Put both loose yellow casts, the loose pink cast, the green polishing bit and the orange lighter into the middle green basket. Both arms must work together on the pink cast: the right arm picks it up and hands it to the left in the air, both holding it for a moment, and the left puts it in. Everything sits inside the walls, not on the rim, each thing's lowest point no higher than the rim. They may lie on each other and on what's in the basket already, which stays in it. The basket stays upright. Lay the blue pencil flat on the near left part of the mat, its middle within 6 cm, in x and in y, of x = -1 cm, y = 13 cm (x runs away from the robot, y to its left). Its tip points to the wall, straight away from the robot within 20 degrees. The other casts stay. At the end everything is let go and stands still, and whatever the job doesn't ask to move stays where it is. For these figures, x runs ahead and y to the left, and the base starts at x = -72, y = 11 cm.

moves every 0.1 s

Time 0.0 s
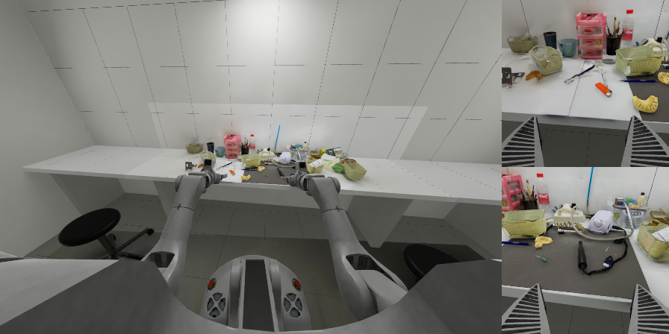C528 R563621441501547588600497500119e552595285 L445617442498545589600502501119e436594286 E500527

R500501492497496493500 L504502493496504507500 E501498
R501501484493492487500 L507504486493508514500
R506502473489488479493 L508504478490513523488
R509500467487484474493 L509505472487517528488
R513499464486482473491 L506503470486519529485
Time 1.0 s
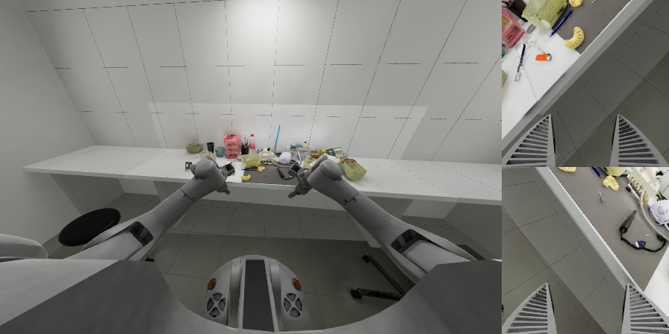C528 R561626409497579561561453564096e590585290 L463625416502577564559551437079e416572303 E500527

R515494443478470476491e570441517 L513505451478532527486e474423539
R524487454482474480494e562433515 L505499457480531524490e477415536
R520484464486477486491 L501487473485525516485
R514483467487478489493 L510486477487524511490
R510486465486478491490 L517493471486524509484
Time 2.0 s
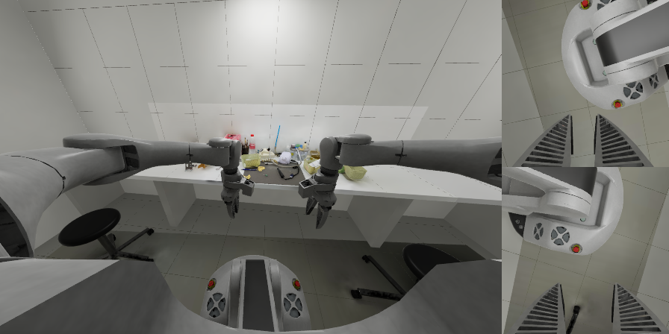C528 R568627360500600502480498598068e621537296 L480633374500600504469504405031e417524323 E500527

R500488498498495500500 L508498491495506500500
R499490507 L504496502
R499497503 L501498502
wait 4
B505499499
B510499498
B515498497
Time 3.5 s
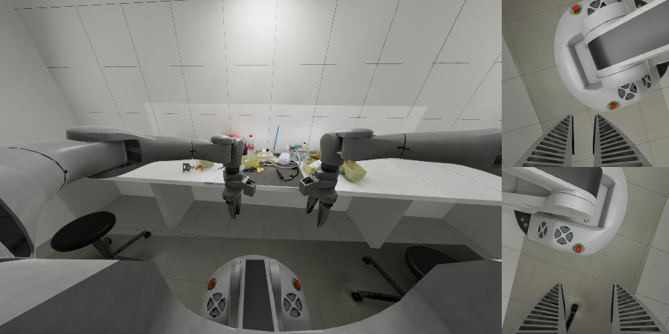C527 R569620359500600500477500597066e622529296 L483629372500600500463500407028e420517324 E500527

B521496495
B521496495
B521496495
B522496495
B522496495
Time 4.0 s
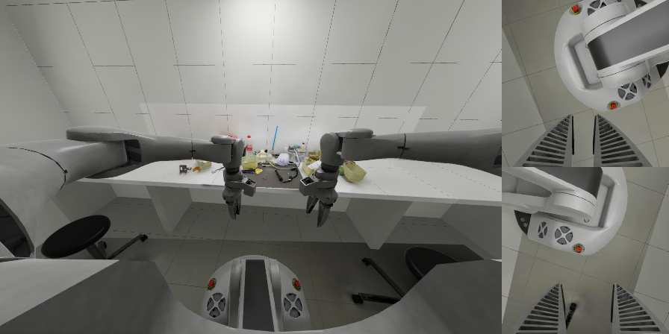C528 R568621360500600500476500597066e622530297 L483630373500600500464500407028e419518325 E500527

B522496495
B521496496
B521496495
B521495495
B521495495
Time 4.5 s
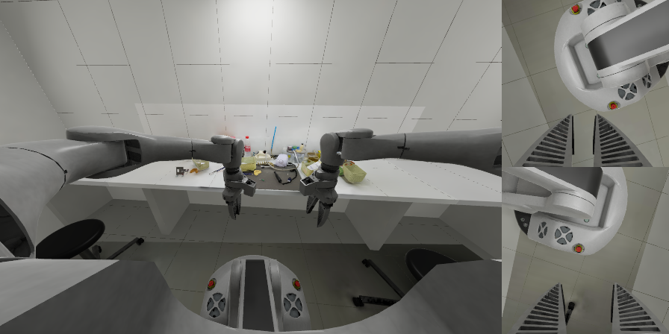C528 R571623360500600500476500597066e625531297 L485631372500600500464500407028e422519324 E500527

B521495495
B522496495
B522496495
B522496495
B521496495
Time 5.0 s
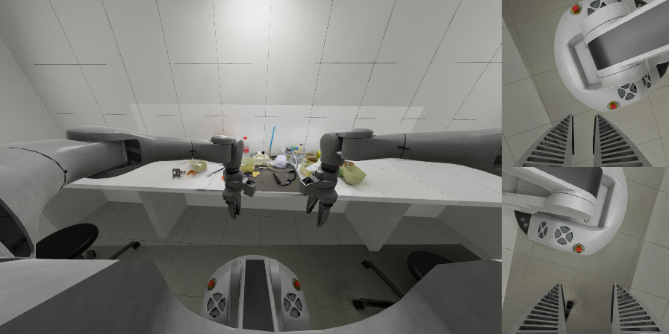C528 R571625358500600500476500597066e624534295 L485634371500600500464500407028e422522323 E500527

B521496495
B521496495
B521496495
B521496495
B522496495
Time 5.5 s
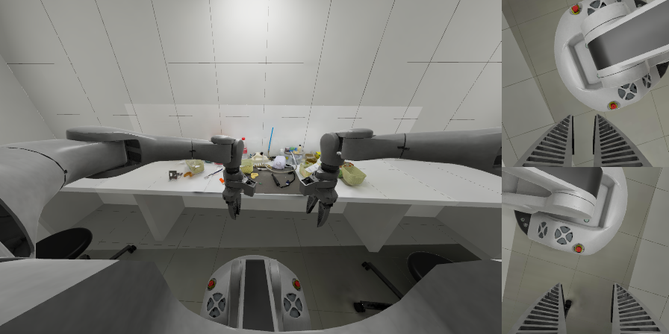C528 R569620363500600500476500597066e623529300 L483629376500600500463500407028e420516328 E500527

B522496495
B522496495
B522496495
B521496495
B521496495
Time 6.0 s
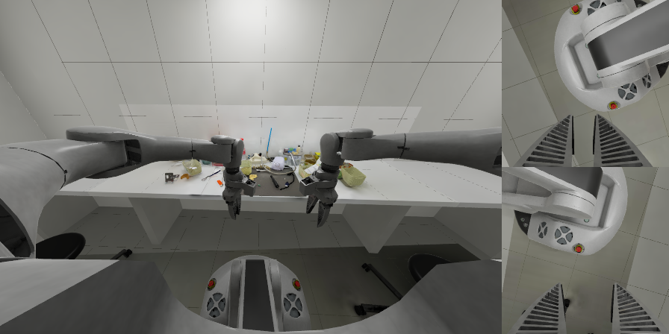C527 R569622361500600500476500597066e623530298 L483631373500600500464500407028e420518325 E500527

B521495496
B521495495
B522495495
B522496495
B522496495
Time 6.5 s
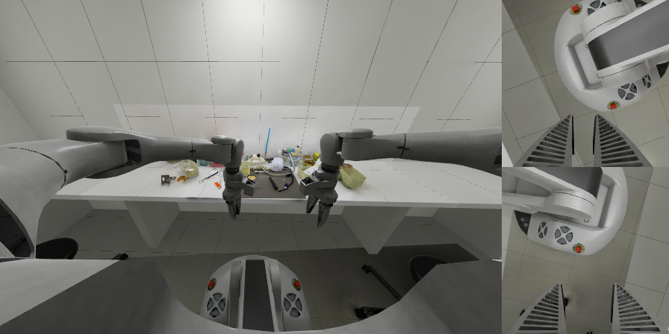C528 R572623361500600500475500597066e626532298 L486632373500600500464500407028e424519324 E500527

B522496495
B521496495
B521496495
B521496495
B521496495
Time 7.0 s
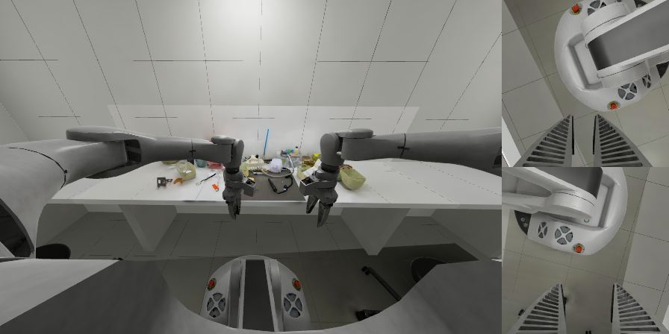C527 R569621359500600500476500597066e623529296 L483629371500600500464500407028e420517323 E500527

B521496495
B522496495
B522496495
B522496495
B522496495
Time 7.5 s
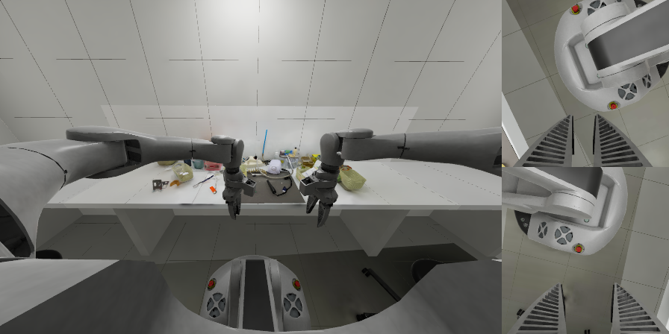C529 R569625359500600500475500597066e623533297 L483634371500600500465500406028e420521322 E500527

B521496495
B521496495
B521496495
B521496495
B522496495
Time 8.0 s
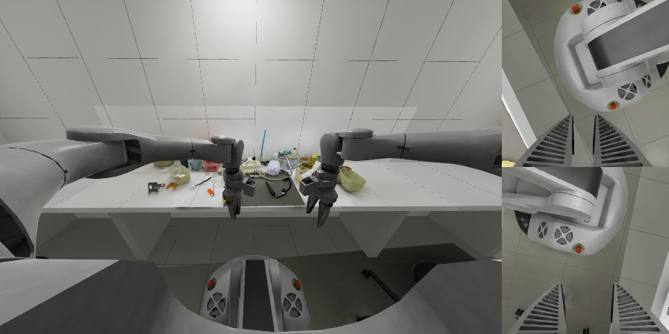C527 R570620361500600500476500597066e624529298 L484629373500600500464500407028e421517325 E500527

B522496495
B522496495
B522496495
B521496495
B521496496
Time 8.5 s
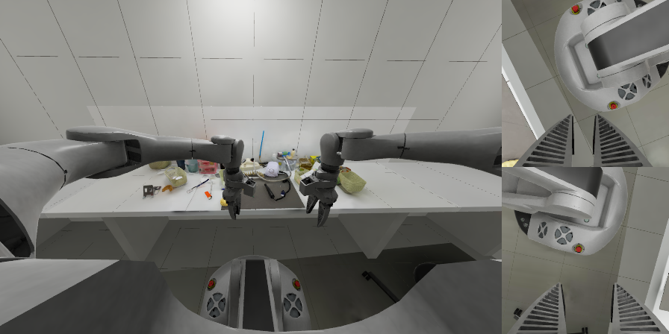C528 R568619355500600500477500597066e621527292 L482628369500600500463500407028e419515321 E500527

B521496496
B521496495
B522496495
B522496495
B522496495
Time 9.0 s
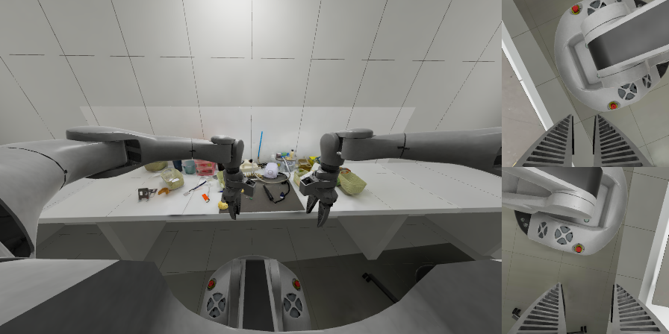C527 R571626361500600500476500597066e625534298 L485634373500600500464500407028e422522325 E500527

B522496495
B522496495
B521496495
B521496495
B521496495
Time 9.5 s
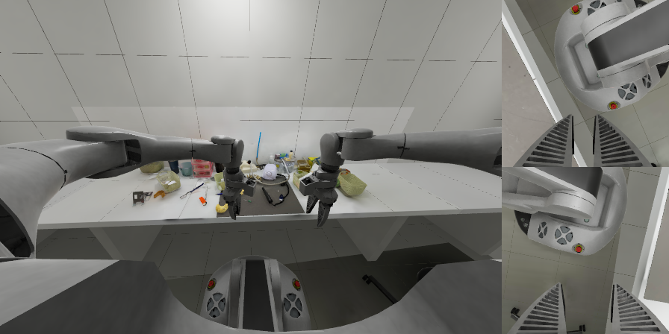C528 R569622358500600500476500597066e623530295 L483630370500600500464500407028e420518322 E500527

B521496495
B522496495
B522496495
B522496495
B522496495
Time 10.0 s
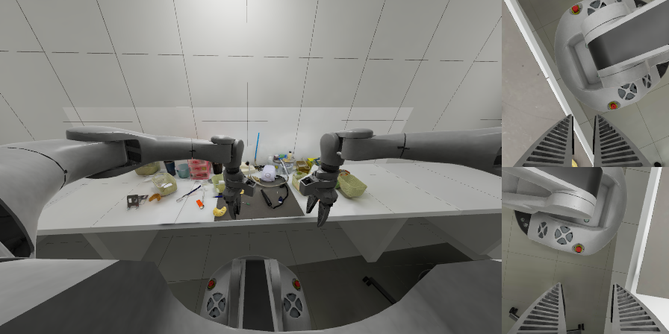C528 R569621360500600500476500597066e623530298 L483630373500600500464500407028e420518324 E500527

B522496495
B521496495
B521496495
B521496495
B521496495
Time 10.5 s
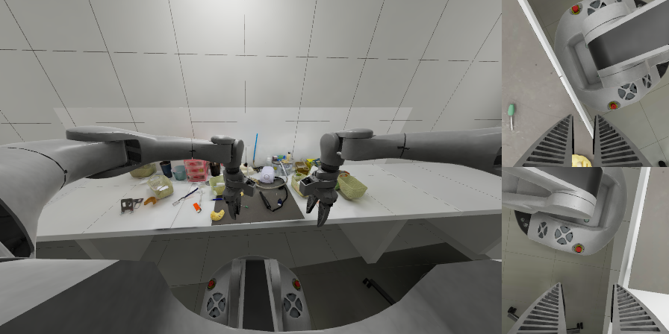C528 R573620359500600500476500597066e626528296 L487629372500600500464500407028e424516324 E500527

B522496495
B522496495
B522496495
B522496495
B522496496
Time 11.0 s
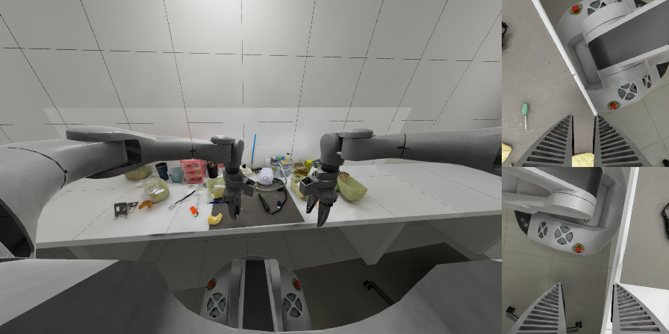C527 R568621359500600500476500597066e622530297 L482630372500600500464500407028e419518324 E500527

B522496495
B521496495
B521496495
B521496495
B522496495
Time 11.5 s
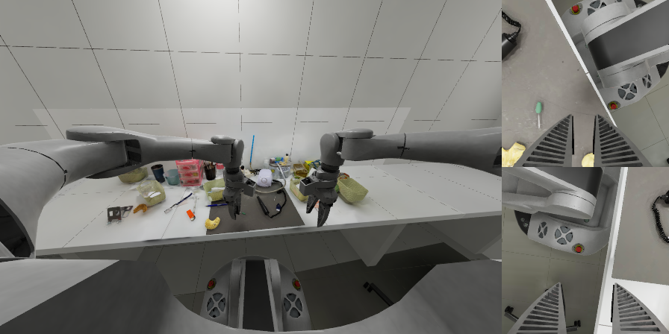C527 R575622358500600500477500597066e628531295 L489631371500600500463500407028e425518323 E500527

B522496495
B522496495
B522496495
B522496495
B522496495
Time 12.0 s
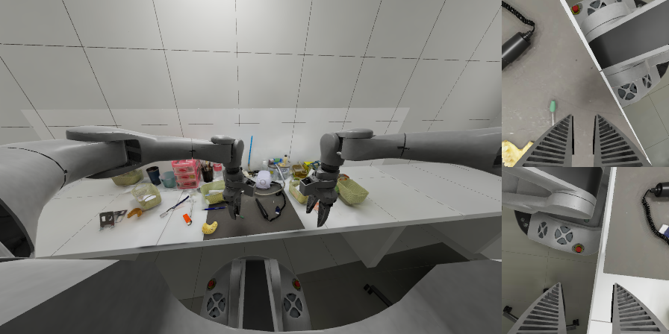C528 R570627360500600500477500597066e623535297 L484635374500600500463500407028e420523326 E500527

B522496495
B521496495
B521496496
B516497497
B512497498
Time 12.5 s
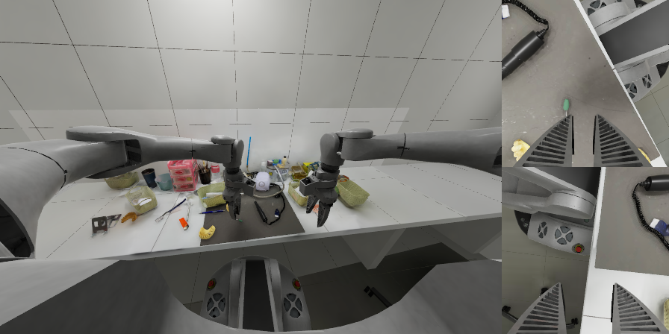C528 R566621358500600500477500597066e620529295 L481629372500600500463500407028e417517324 E500527

B507498499
hold
hold
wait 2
L503508507
L507515513
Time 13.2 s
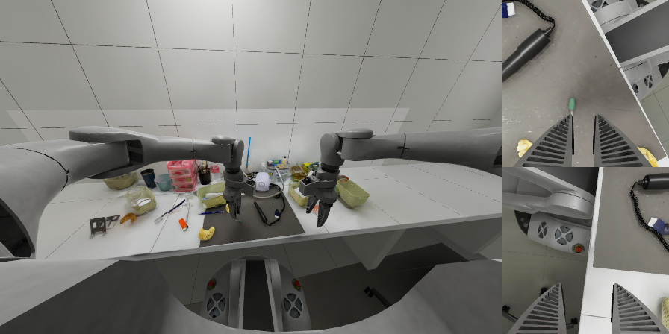C528 R572622361500600500475500597066e626531299 L486632374500600500466500406028e425519324 E500527

L509524513500501501500
L509529514e525502509
L506527507e519497506
L504514506
L501510501
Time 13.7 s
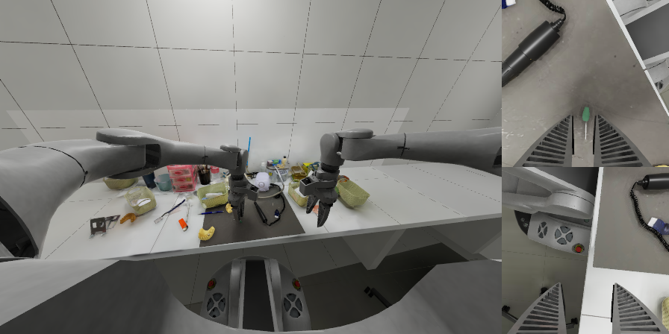C528 R572622361500600500475500597066e626531299 L489643379500600500465500406028e433521327 E500527

L500510498
L499508498e506492502
L499507498e507488502
L501499504
L501499503
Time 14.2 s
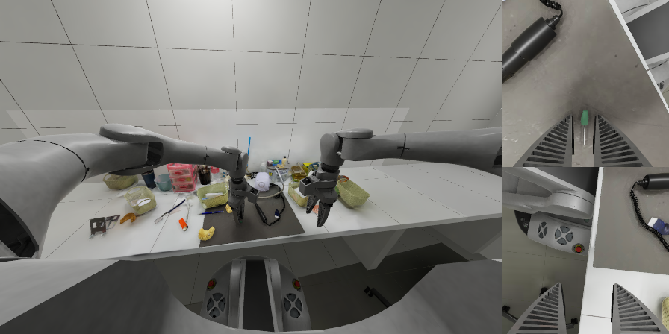C528 R572622361500600500475500597066e626531299 L489646379500600500465500406028e436519327 E500527

hold
hold
hold
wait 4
L500500500501501500472
L500500500501501500472
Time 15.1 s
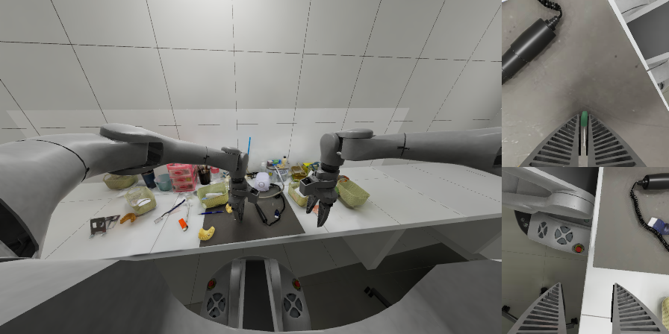C528 R572622361500600500475500597066e626531299 L489646378500600500464500407008e436519327 E500527

L499500500500500500491
L499500501500500500492
L499500500500500500492
L500500499500500500492
hold
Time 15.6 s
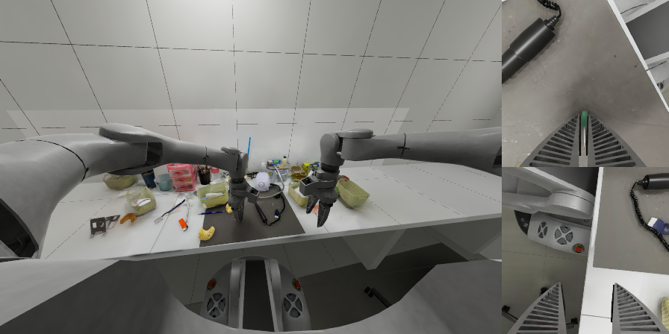C528 R572622361500600500475500597066e626531299 L489646378500600500464500407008e435519327 E500527

hold
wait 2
L499489501
L499477501
L493459507
L487446511
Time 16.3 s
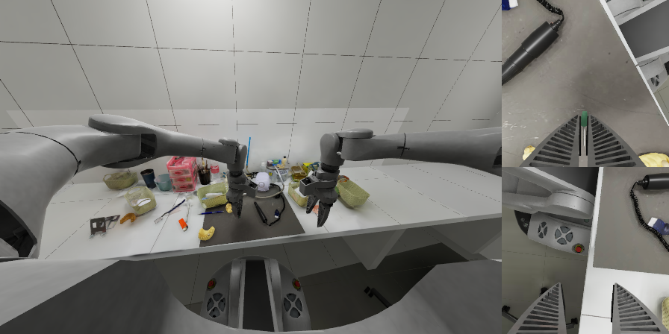C528 R572622361500600500475500597066e626531299 L486635379499600500464500407008e432513326 E500527

L475448523502503499492e488459490
L465456530504506499492e487462488
L457465540506508499492
L453477541506509500492
L448490539506509501492
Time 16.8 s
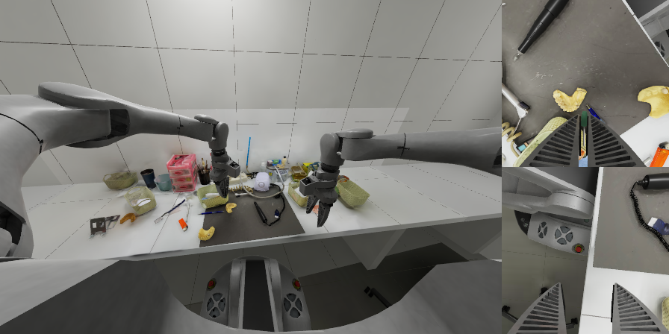C528 R572622361500600500475500597066e626531299 L469619393500600507454506411008e425501321 E500527

L448495538505509500492
L453504536504507500492e502503502
L458514533503506501492e511509507
L479512523503505500492
L493516509
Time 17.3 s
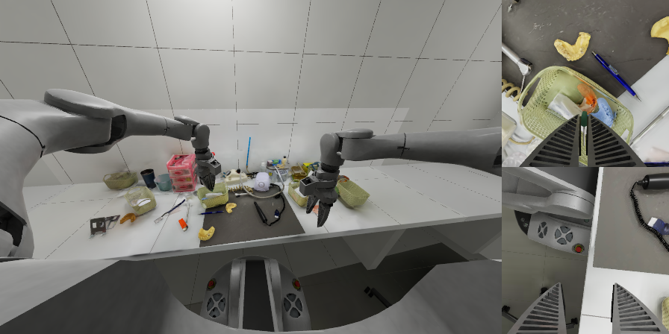C528 R572622361500600500475500597066e626531299 L447621410500599514444512418008e425504322 E500527

L499511502
L500505500
hold
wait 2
L495511496
L488521493
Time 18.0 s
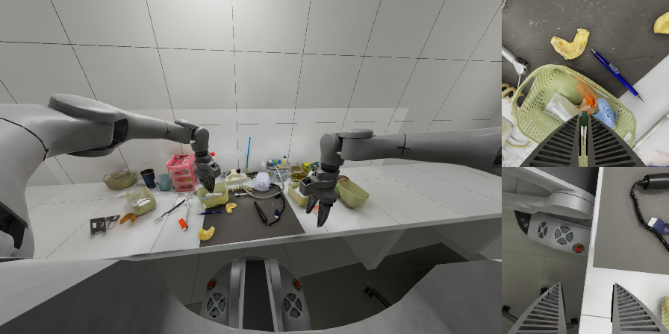C528 R572622361500600500475500597066e626531299 L445626410500599515443512419008e425507323 E500527

L488527493
L493528497
L497522499
L499516500
L500510500
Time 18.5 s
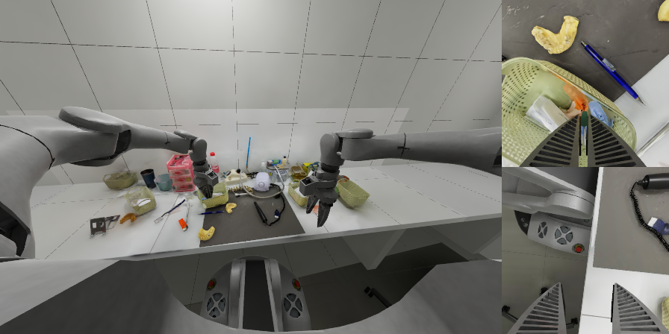C528 R572622361500600500475500597066e626531299 L443636409500599515443512419008e425512323 E500527

L501507500
L500503500e506499503
hold
L503496503500500500514
L503498502500500499512
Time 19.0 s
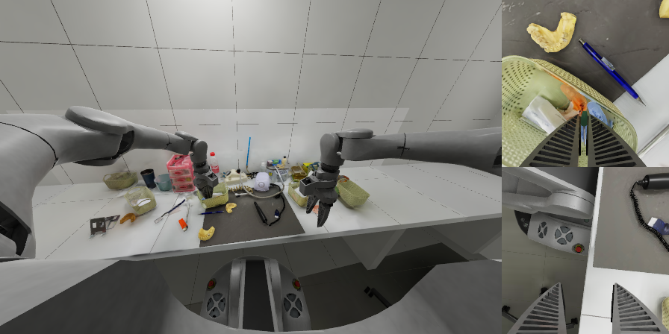C528 R572622361500600500475500597066e626531299 L442637409499599514443511419013e427512324 E500527

L502499500500500499510
hold
hold
hold
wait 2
R506504510500505501500 L500488498
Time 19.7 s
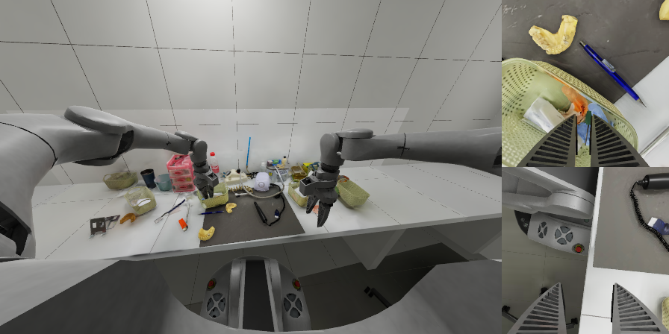C528 R572622361500600500475500597066e626531299 L443637409500599514443512419018e427512324 E500527

R512507520501510502500 L500475497
R519512533502522503500 L496456490
R525516541502532505500e493502510 L493444484
R528519542502538506506e491505512 L486457475500501500500
R529514546503540506506 L479477467499503500500
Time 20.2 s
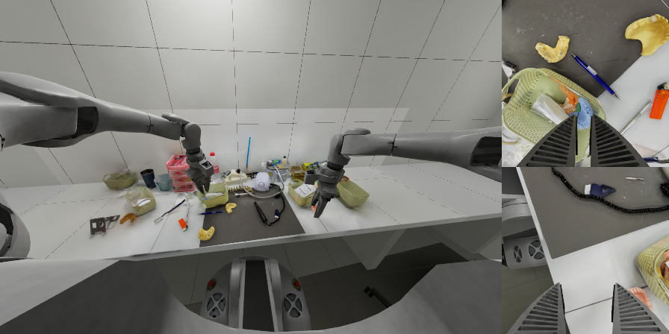C528 R581628381492599507525496597069e623533303 L440618399500599513442511420018e416499315 E500527

R528518542501538507506 L471505458496507501513
R529523539499536507500 L468523454494510501513
R524520531498526505500 L469534451492511501516e482507488
R518517522498516503500 L471537453492512500511e486509491
R507509511499507502500 L479527466495509500509
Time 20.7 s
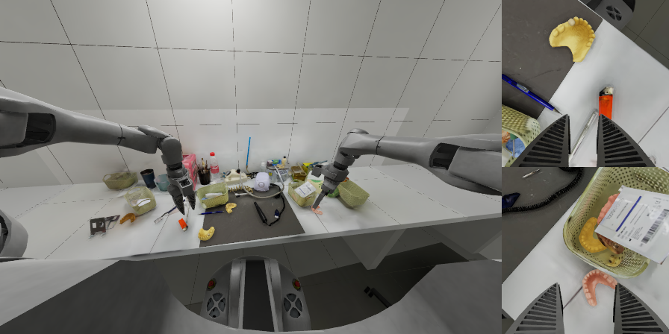C528 R593635398487598512566500575072e615540310 L425631376500600502429501430039e405500307 E500527

R500504503 L483521474497505500505
R498502500 L492511486
L497504494
L500501498
hold
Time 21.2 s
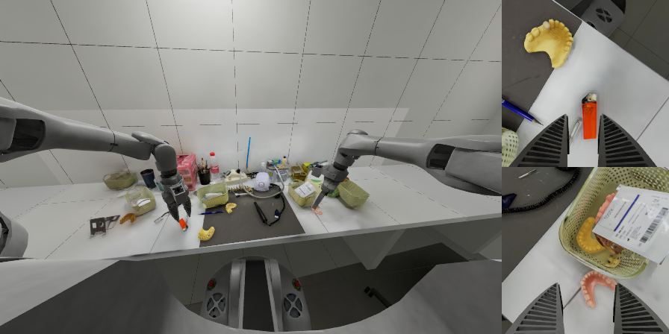C528 R593635399486598512566500575072e614540311 L422635371500600500427500432041e402502305 E500527

hold
hold
hold
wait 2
R507502503 L500507496
R514504505500498500500 L500513491500498500500
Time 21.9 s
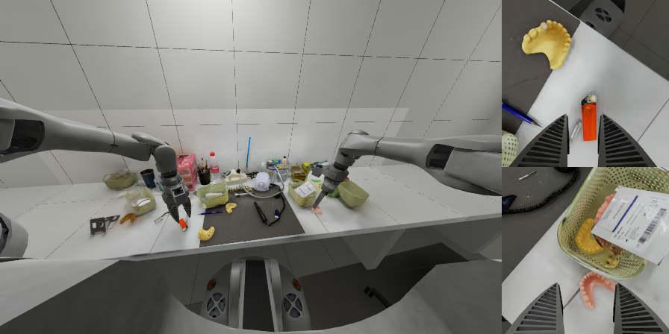C528 R593635399485598512566501575072e614540311 L422636371500600500426500433041e402502305 E500527

R513513505500497499500 L499517491
R508520506500497499500 L498518495
R503522502 L498517497
R500520500 L498516498
R500514501 L498512500
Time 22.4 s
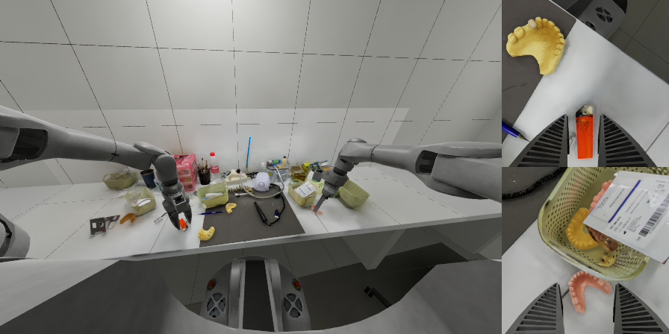C528 R596644401486598511564501577072e611544312 L423644368501600500427501432041e401505306 E500527

R500510501 L498509500
R500506501 L498506501
R500505501 L498504501
R500502501 L498503501
L498501501
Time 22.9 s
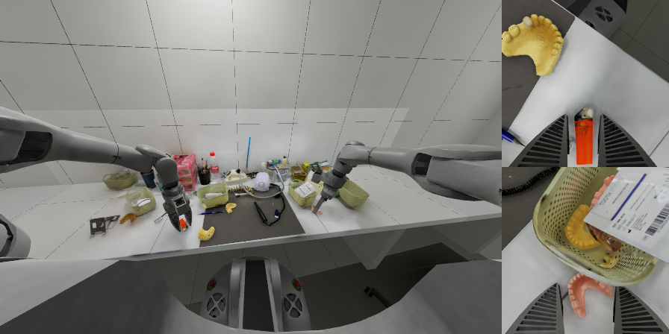C528 R596646401486598511564501577072e610546312 L422646368501600500427500431041e402507307 E500527

L498501501
L498501501
L498501501
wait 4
R501500500500500500460 L500500500500499500460
R501501500500500500460 L500500500500499500460
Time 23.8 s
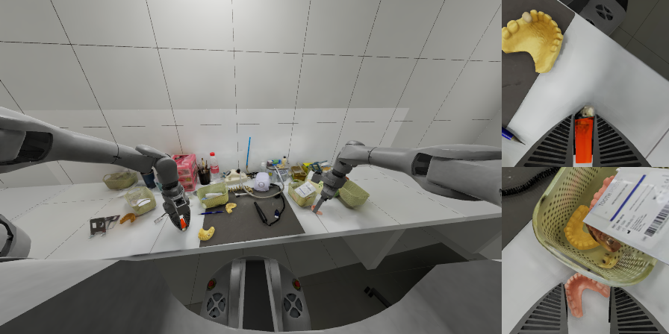C528 R596646401486598511563500577059e610546312 L422647368500600500428500431024e402507307 E500527

R501501500500500500460 L501500500500500500477
R501501500500500500460 L501500499500500500477
R500501500500500500460 L501500499500500500477
hold
hold
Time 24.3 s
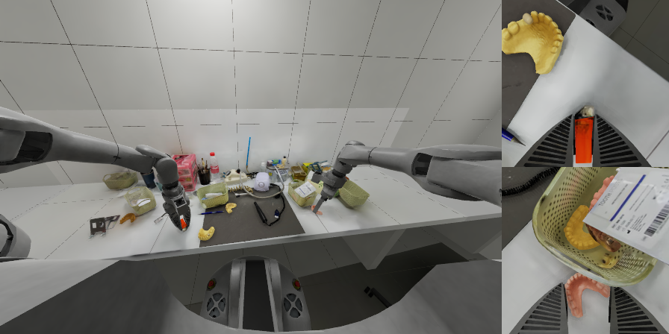C528 R596646401486598511564500577059e610545312 L422647368500600500428500431024e402506306 E500527

hold
R504490500 L499488500500498500490
R507479500 L499477500500496500490
R509468490 L503458505502488499490
R511464480 L505445509503481499490
R509473472 L513444522504475499490
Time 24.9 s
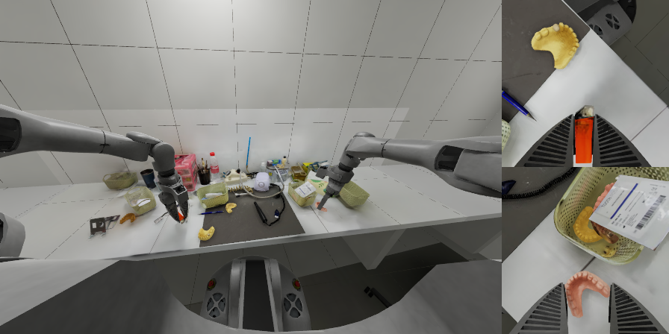C528 R598635396486598511563501578059e617540308 L423630369500600501444501417024e399500301 E500527

R504484468 L520448532504472499490
R502492480 L527463538503470499490
R503496494 L531474542504469499490
R501497501 L532488544503469499490
R501498501 L534496545503468499490e546499536
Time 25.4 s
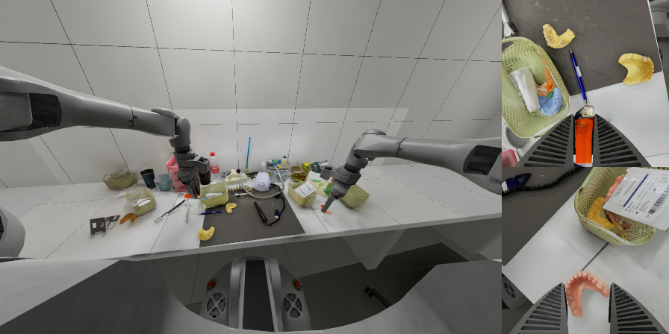C528 R599633389486598511563501578059e623538302 L436614388501600508491508401024e408493308 E500527

R500498501 L535504544502469499490e551507537
R500498501 L536506546503470499490
L535519543502471498490
L533528541501473497490
L525539530501479498490
